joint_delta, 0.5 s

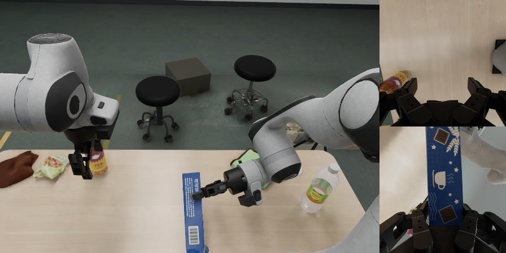R joints -35 23 34 -142 60 103 35, 332 -23 149, -34 93 -17, -56 -5 83, 49. L joints -1 -41 0 -154 -1 112 45, 324 242 302, -2 -2 -100, -100 1 2, 85. Camera -98 5 839, 73 -1 -69, 2 -100 3

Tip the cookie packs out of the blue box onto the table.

R480404525415563499396500
